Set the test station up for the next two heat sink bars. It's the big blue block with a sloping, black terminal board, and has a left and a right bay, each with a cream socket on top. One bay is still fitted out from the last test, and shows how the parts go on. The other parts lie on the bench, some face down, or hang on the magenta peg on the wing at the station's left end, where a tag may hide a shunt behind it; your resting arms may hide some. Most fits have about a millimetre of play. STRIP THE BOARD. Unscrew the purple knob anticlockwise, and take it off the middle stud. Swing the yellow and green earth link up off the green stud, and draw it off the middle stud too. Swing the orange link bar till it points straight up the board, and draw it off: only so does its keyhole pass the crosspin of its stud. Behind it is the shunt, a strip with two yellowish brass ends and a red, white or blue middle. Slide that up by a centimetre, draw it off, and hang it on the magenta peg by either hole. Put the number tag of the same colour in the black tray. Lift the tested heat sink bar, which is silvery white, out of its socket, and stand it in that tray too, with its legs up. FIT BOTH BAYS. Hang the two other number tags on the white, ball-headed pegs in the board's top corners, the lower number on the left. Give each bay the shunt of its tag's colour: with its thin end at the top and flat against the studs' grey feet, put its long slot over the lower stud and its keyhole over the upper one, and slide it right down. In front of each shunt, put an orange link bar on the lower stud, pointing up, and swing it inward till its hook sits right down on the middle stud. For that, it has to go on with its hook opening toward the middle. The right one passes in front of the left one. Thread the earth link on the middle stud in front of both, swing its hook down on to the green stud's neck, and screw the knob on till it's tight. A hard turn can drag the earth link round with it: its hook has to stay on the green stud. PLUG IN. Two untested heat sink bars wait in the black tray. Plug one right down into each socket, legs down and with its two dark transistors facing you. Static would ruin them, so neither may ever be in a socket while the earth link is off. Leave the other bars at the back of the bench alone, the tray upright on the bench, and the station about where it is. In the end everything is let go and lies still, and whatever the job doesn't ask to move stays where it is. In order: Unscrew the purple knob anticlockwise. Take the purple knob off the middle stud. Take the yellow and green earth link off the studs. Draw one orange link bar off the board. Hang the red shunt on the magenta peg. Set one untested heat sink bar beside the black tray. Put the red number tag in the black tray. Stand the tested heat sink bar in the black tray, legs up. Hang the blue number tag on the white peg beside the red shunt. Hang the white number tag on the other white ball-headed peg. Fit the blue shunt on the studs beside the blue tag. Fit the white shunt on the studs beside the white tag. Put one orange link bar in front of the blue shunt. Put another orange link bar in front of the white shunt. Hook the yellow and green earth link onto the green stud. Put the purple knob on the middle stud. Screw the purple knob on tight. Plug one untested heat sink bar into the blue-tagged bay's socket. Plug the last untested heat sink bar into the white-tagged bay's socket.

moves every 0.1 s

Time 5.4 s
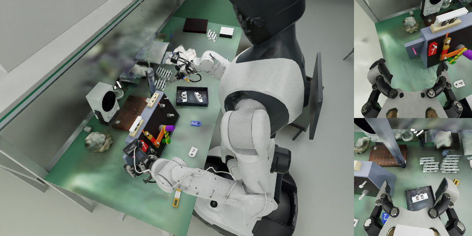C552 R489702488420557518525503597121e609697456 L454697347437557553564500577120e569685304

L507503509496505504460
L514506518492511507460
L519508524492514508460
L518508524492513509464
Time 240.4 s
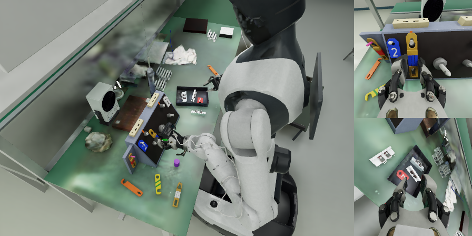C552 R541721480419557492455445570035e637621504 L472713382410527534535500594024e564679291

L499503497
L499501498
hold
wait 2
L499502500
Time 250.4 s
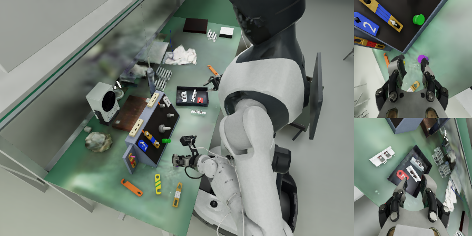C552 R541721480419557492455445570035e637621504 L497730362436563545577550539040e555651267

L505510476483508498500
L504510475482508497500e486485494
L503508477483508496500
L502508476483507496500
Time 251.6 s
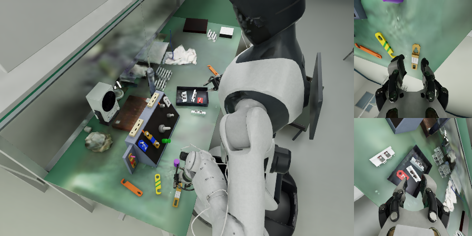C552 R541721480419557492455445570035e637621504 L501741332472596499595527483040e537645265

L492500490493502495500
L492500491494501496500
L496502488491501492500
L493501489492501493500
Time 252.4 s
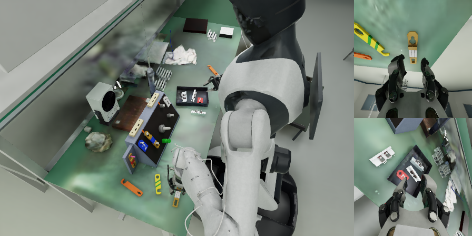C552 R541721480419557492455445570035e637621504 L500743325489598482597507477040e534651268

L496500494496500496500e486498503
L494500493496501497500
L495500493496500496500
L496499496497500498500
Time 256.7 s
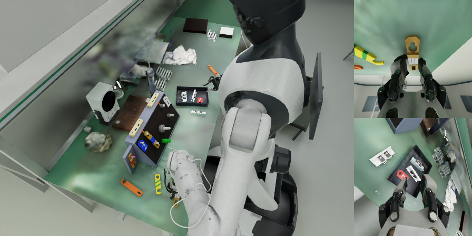C552 R541721480419557492455445570035e637621504 L498752322494597476597500477027e523652272

L500499500500500500474
L500499500500500500478
L500500500500500500478
L500500501500500500478
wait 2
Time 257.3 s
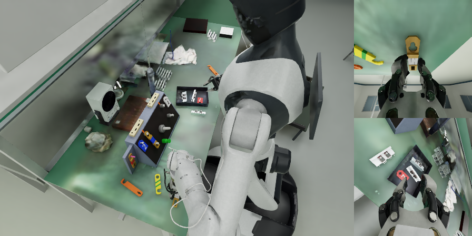C552 R541721480419557492455445570035e637621504 L498751322494597476597500477024e523652272

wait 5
L500497500
L500494499
L499487499
L499482499
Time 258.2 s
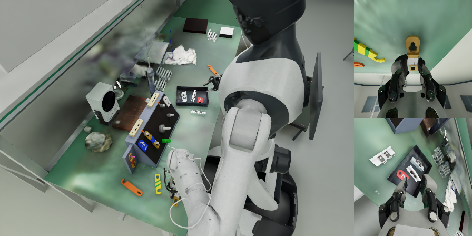C552 R541721480419557492455445570035e637621504 L498748322495597476597499477024e522650271

L504474518506499500490
L509469536513498500490
L510473538513498500490e494487498
L509480532509498500490
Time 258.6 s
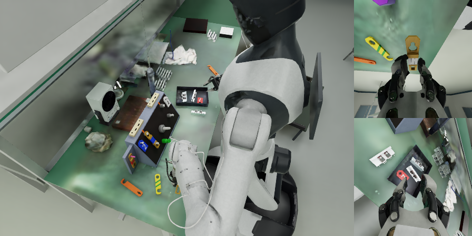C552 R541721480419557492455445570035e637621504 L502737335496599491598502480024e521645270

L508484531508498500490
L506490522506499500490
L504490523507498500490
L505487530509497499490
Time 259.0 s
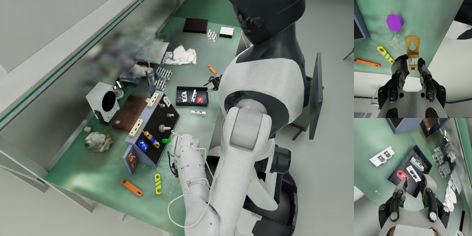C552 R541721480419557492455445570035e637621504 L505733345497600501599503484024e520647271

L506485535511497499490
L503491521506498500490e494501503
L502492522507497499490e493499503
L501489530511496498490
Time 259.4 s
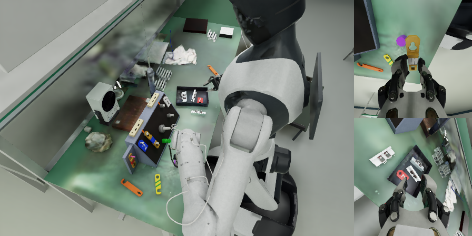C552 R541721480419557492455445570035e637621504 L506728357499599513599503489024e519649273

L500489530512495498490
L500490531512494498490
L501490533513493498490
L501492527511494498490
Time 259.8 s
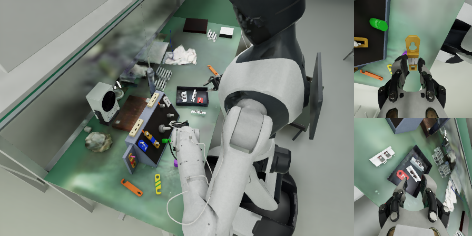C552 R541721480419557492455445570035e637621504 L506724370500595530600501498024e519652274

L501492527510494497490
L500491533512492496490
L499494526510493497490
L497495525509492496490
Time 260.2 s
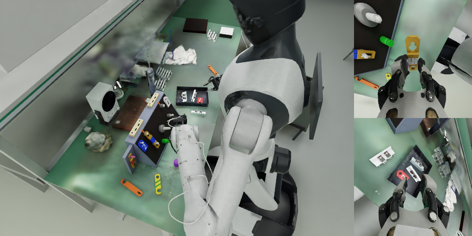C552 R541721480419557492455445570035e637621504 L506721381500590544600496507024e520657276

L498494531511490495490
L498495524508493497490
L498495523508492496490
L496494531510488494490
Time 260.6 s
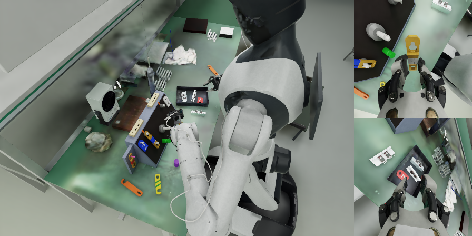C552 R541721480419557492455445570035e637621504 L505718391499584554598490517024e522662279

L497496522507491496490e510519511
L497497522506490496490e511521513
L495496529508486495490
L495495533508484495490
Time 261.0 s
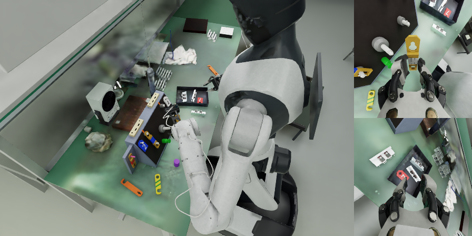C552 R541721480419557492455445570035e637621504 L503716404493576564591479535023e526673287

L495497531506483494490
L494497530505482495490
L493497528504482497490
L494497526502482498490
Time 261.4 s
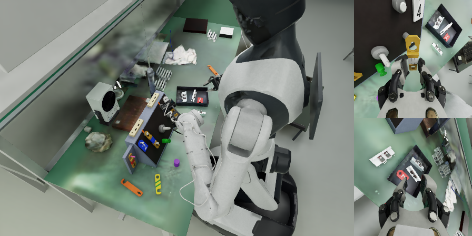C552 R541721480419557492455445570035e637621504 L499715415479573565577472557023e530683299

L494498523500481499490
L494498521499482501490
L495499519497483503490
L498499512498491502490e515512527
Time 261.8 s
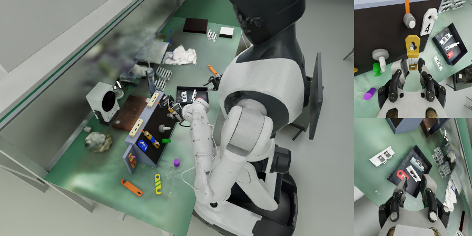C552 R541721480419557492455445570035e637621504 L496714423461574555561476575023e532689313

L499499511498492503490e522512528
L495502507496486503490
L500502509497490502490
L498501508497492504490e520506524
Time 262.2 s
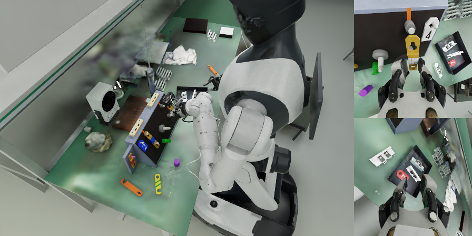C552 R541721480419557492455445570035e637621504 L493713426449573545550483585023e538692323

L496501505496491505490e529506526
L501504505496491503490
L500503503497494502490
Re500500500 L502502503e509501507
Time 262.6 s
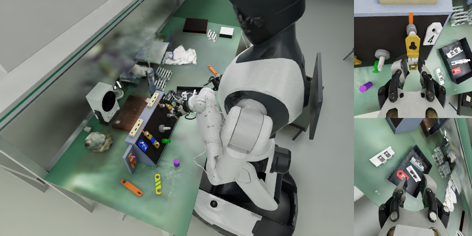C552 R541721480419557492455445570035e637621504 L492714427442573536542489590023e544694331

Re500500500 Le500500500
L499502501498496503490
Re500500500 L497501500498497503490e493500504
L499501503497496503490
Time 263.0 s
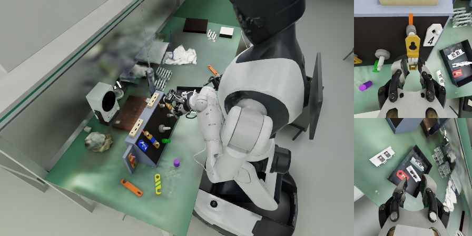C552 R541721480419557492455445570035e637621504 L492714427438572532538492592023e544694334

Re500500500 L497500501498496504490e493499507
L500502504497496503490
Re500500500 L497501501497497503490e495499508
L501501503499498501490
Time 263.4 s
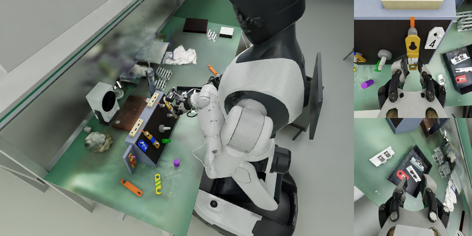C552 R541721480419557492455445570035e637621504 L491714428433570526533497594023e543693337

hold
hold
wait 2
L499501500
L498502500500501501490
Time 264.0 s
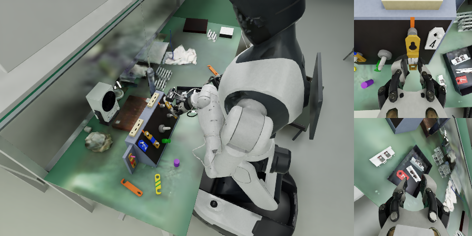C552 R541721480419557492455445570035e637621504 L491714428433570526533497594023e543693338

L497502500e503500498
L496502499e510501500
L499503499
L501502500
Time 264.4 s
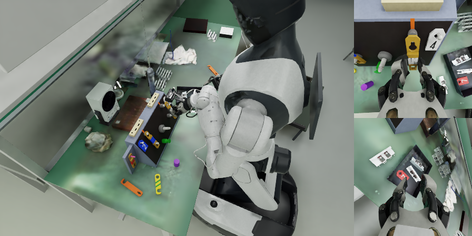C552 R541721480419557492455445570035e637621504 L490715428432569526534497594023e545693337

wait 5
L499500500
L498501500
L498501501
L497501501
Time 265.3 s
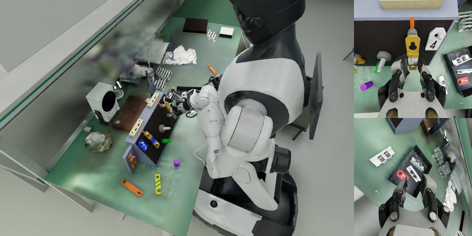C552 R541721480419557492455445570035e637621504 L490716429433569526534497594023e545693338

L497500501e504500502
L496500501e504500502
L498501501
L498501500
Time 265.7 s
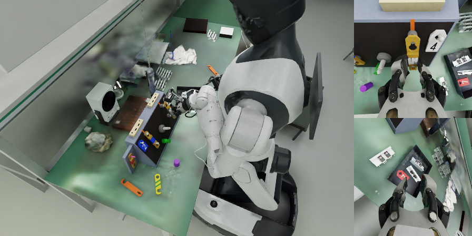C552 R541721480419557492455445570035e637621504 L489716429433569526534497594023e546693338

L497501501e505500502
L497501501e505500502
L498502500
L498501501
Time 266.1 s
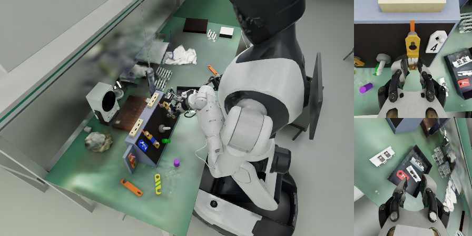C552 R541721480419557492455445570035e637621504 L488716429433569526534497594023e547693339

L497500501e505500503
L497500501e505500503
L498502500
L498502501
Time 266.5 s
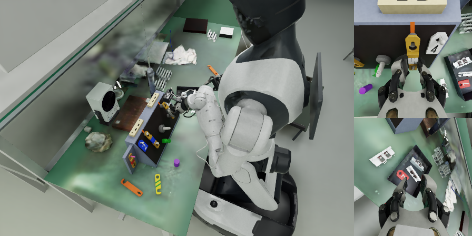C552 R541721480419557492455445570035e637621504 L487717430433569526534497594023e548693340

L497501501e505500503
L498499501e505500503
hold
hold
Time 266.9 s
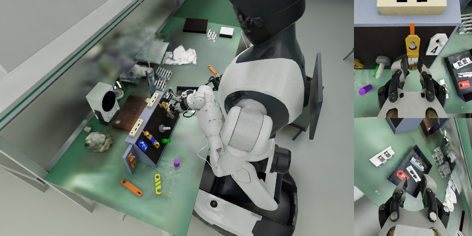C552 R541721480419557492455445570035e637621504 L486717430433569526534497594023e549693340

hold
L499501500
hold
L498501500
L498501500
L497501500
